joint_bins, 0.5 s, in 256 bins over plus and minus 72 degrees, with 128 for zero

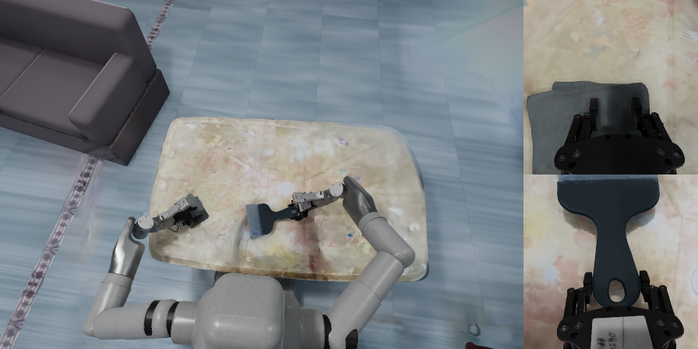R joints 85 41 -121 -66 54 -15 62, 431 -148 49, -18 67 -72, 97 23 -3, 55. L joints 15 55 0 -98 -25 19 -48, 394 291 28, 48 -59 -65, -77 -64 2, 39. Camera 77 -10 1228, 41 1 -91, 8 -100 2

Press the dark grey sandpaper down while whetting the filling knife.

142 105 140 107 136 191 103 49 114 136 132 146 128 114 106 139
